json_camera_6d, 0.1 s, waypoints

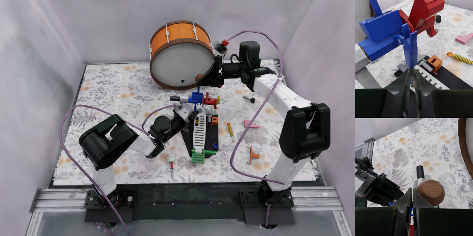R 88 -143 774, -98 2 21, 15 -62 77, 0. L 74 -18 859, 74 -58 34, 67 66 -34, 7. Camera 853, -2 -51 -86
{"right": {"position": [0.088, -0.143, 0.774], "rotation": [-0.145, -0.781, -0.607, 0.153, -0.624, 0.766], "gripper": 0.000}, "left": {"position": [0.074, -0.018, 0.859], "rotation": [0.028, -0.475, -0.880, 0.670, 0.662, -0.336], "gripper": 0.007}}

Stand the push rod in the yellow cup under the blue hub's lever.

{"right": {"position": [0.088, -0.143, 0.774], "rotation": [-0.145, -0.780, -0.608, 0.163, -0.625, 0.763], "gripper": 0.000}, "left": {"position": [0.085, -0.023, 0.867], "rotation": [0.025, -0.486, -0.874, 0.675, 0.653, -0.343], "gripper": 0.000}}
